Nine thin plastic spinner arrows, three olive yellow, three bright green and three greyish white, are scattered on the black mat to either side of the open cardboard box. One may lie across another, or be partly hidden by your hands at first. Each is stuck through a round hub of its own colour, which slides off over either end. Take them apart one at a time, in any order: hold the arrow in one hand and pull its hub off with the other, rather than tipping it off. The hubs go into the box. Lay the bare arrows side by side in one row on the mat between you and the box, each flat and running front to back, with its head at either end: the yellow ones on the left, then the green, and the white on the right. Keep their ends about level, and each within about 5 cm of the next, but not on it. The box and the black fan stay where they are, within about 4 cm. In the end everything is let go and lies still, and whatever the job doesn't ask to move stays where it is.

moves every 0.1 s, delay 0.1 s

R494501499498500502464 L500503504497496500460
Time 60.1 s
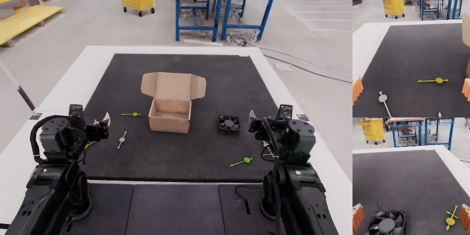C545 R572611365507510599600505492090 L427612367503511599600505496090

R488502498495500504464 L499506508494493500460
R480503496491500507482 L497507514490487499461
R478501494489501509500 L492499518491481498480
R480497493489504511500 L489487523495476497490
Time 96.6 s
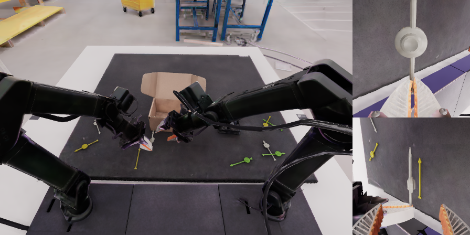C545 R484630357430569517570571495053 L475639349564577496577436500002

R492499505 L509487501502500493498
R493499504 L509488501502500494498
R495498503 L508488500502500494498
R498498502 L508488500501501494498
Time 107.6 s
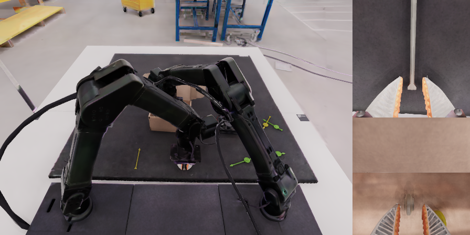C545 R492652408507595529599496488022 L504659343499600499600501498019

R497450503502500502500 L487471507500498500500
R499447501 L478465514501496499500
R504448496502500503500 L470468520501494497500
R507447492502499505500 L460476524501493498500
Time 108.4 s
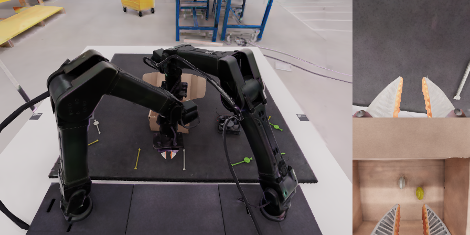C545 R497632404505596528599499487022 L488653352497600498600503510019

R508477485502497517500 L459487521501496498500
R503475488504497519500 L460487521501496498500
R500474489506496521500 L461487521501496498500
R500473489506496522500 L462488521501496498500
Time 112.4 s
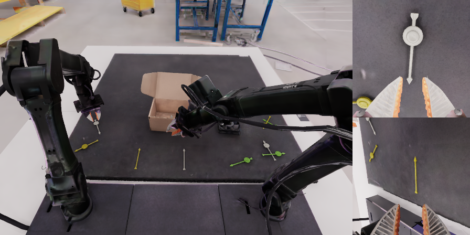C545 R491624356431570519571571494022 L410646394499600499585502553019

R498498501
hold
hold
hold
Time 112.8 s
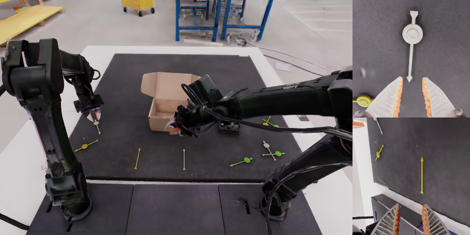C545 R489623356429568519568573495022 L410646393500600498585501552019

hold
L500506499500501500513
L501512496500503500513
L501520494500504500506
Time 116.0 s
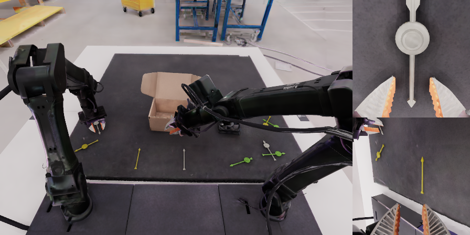C545 R489623356429568519568573495022 L410659391500600498588501547031

R500500499499500500532 L500506499500500500469
R500500500500500500516 L499504498499500500489
L500504497
L500504496
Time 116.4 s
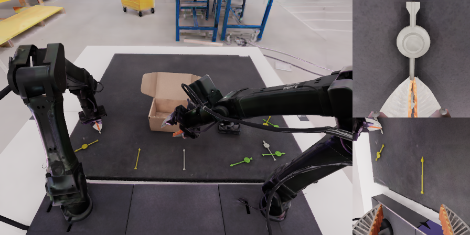C545 R489623356429568519568573495053 L411659392501600499588500547002

L500503497
L500502497
L500501497
R499501500 L500490498
R499501500 L500479498
R498502501 L507468493500502498498
R496503501 L514456489501503496498
R495505501 L524455485504506494498
R494505501 L533461479505507490498
R493506501 L542474471503509488498
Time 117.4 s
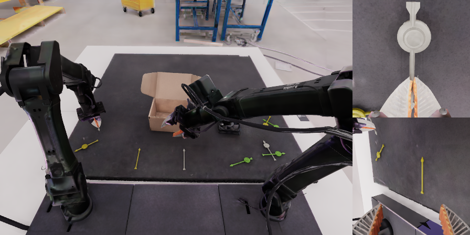C545 R490623356429568519568573495053 L413652390502600502589497545002

R492507502 L544481471502509486499
R491508502 L544481474504509486499
R490507503 L543479479506509485499
R489506503 L543477482508509485499
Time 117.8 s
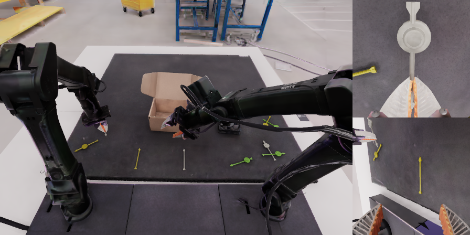C545 R489624356430569519569572495053 L425650379514599501592487538002

R489505503 L543478485508509485499
R488505504 L544478485508509484499
R489505504 L544479485508509484499
R488505504 L544479484508508484499
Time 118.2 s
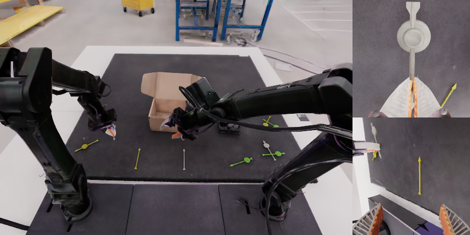C545 R488626356430569518570572495053 L436647372526597503592475529002

R488504504 L545479484507508484499
R488504504 L545479484507508483499
R488504504 L544479484506507483499
R488504504 L544479483505506482499
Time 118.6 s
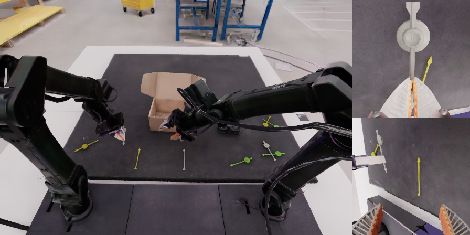C545 R487627356430569518570571494053 L448645365537593503591463518002

R488503504 L545478484505506482499
R488503504 L545477484504506482499
R488503504 L545477483504506482499
R488503505 L542478484503505482499
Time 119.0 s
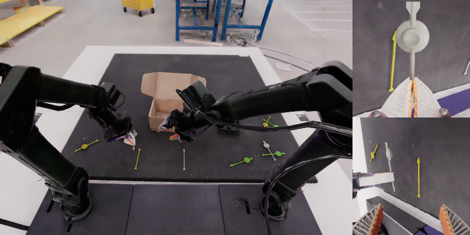C545 R486628356430569518570571494053 L459643358549587501587451509002

R488503505 L538479486502504483499
R488502504 L533479490502503485499
R489500504 L524481496502502488499
R489500504 L521481497502502489499
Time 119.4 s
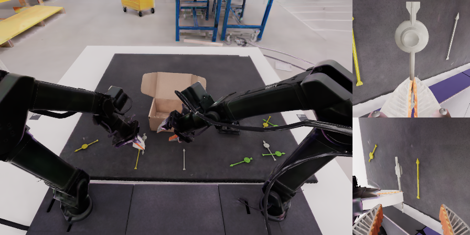C545 R486630357431570518570571494053 L468641352558582498582443504002

R489500504 L520482497502502490499
R489501504 L520483494502502490499
R489500504 L519483495502502490499
R490500504 L517482496502501490499
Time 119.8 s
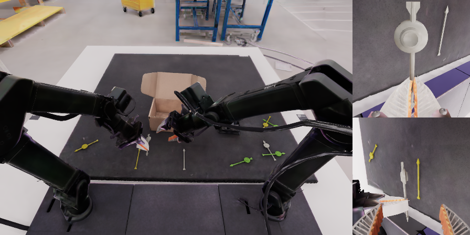C545 R485630357431570518570571494053 L472640350561579497579439502002

R490500504 L517482497502502491499
R490500504 L517482497502502491499
R491499504 L516483497502502491499
R493496504 L513484498502501492499
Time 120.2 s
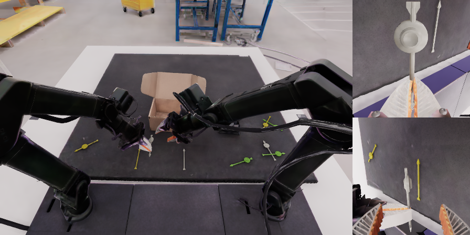C545 R484631357430569518570571494054 L475640349563577496577437501002

R495495504 L511484499502501493499
R496495503 L510484501503500493499
R497496502 L509484501502501493499
R498498501 L509484501502501494499
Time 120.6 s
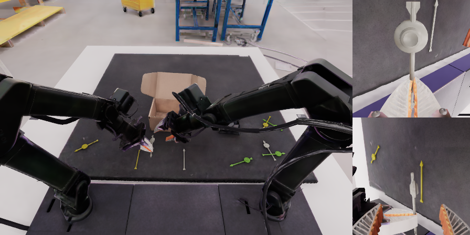C545 R483630358429568519569573495054 L475639349564576496577436501002

L509484501502501494499
L507486501502501495499
L505489502502500496499
L504493503
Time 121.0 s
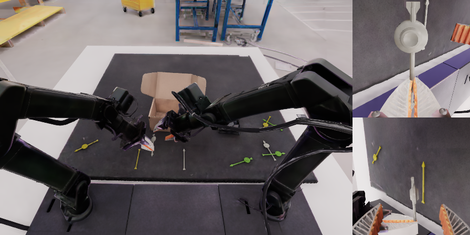C545 R482630358429568519568573495054 L477637348567574496574433500002

L503496503
L502498503
L501498503
L501498503
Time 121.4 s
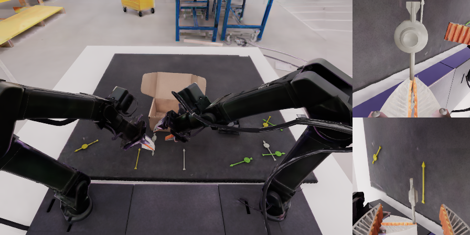C545 R482630358429568519568573495054 L478636348568573497573432500002

L500498502
L500499501
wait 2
R497503500501499499500
R494505501502498499500
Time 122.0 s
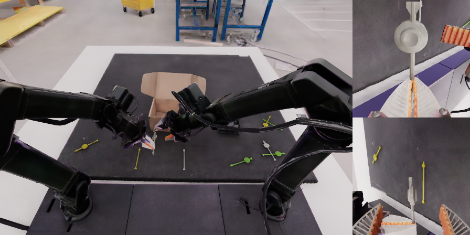C545 R482630358429568519568573495054 L478636349569573497573431500002

R490508502503497499500
R489508503504496500500
R488505504505496501500
R491501504505497502500
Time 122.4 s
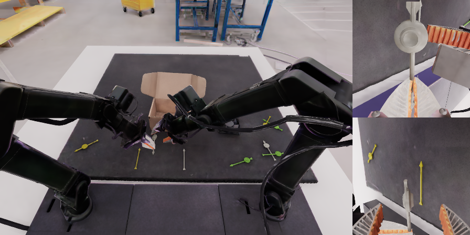C545 R480634358430569518570571496054 L478635349569573497573431500002

R492500503505497502500
R493501503505498501500
R493504502504498501500
R493505502504498501500
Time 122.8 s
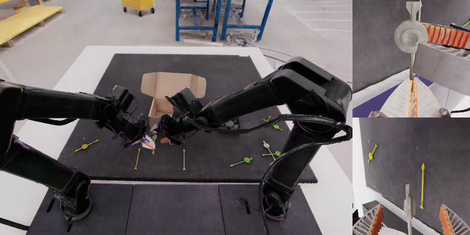C545 R478635358429569518569572498054 L478635349569573497573431500002

R494504503504498501500
R495501502504498501500
R497500501503498501500
R497498501503498501500
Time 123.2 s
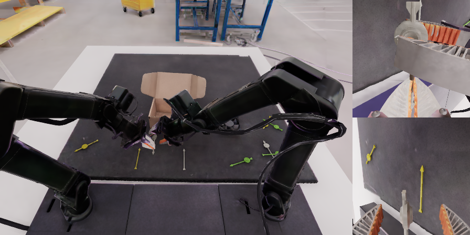C545 R477637359430568519570572499054 L478635349569573497573431500002

R497498500503498501500
R498499500502498501500
R498499500502498501500
R498499499502498500500
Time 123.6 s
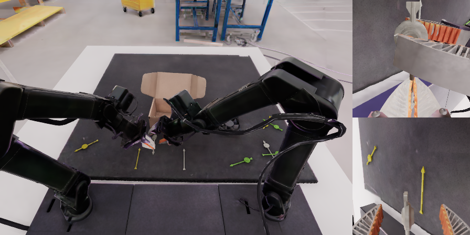C545 R476637359429568520569572499054 L478635349569573497573431500002

hold
hold
hold
hold
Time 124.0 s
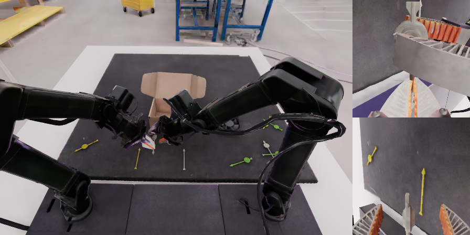C545 R476637359429568520569572501054 L478635349569573497573431500002

R499500499500499500460
R500500499500499500460
R500500500499500500466
R501500502499500500485
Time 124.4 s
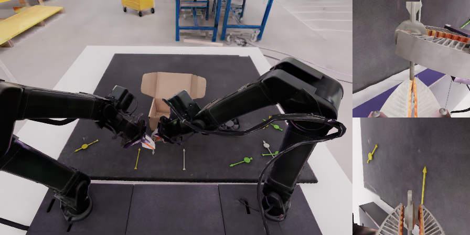C545 R476636359429567520569572503012 L478635349569573497573431500002

R503502501499501500492
R503502501499501500492
R503502501499501500492
R503502501
R502501508
R501501515
R499499528
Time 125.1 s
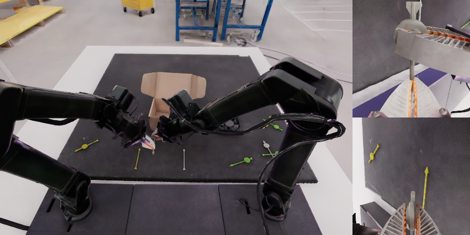C545 R475636359428567519569573503009 L478636349568573497573432500002

R499497538
R503496541500500496492
R506496540500500493492 L501499498
R515497535501502486492 L508502498499501503498
